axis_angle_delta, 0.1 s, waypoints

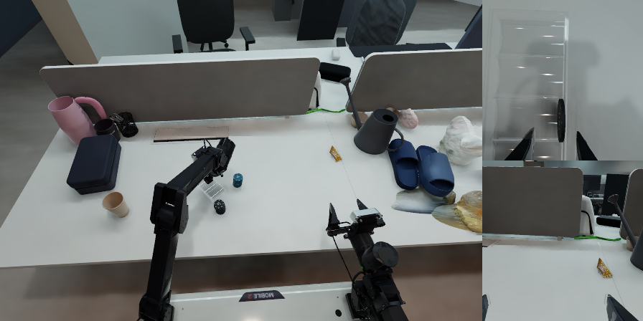R 251 -285 186, 100 9 4, 9 -100 2, 88. L 499 161 56, 41 29 -86, 64 -76 5, 32. Camera -99 54 883, 62 -2 -78, -6 -100 -2

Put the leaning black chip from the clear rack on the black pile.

left position: 0.4 0.0 -1.3; rotation: -0.68 0.39 -0.62 0.9; gripper: 3.1
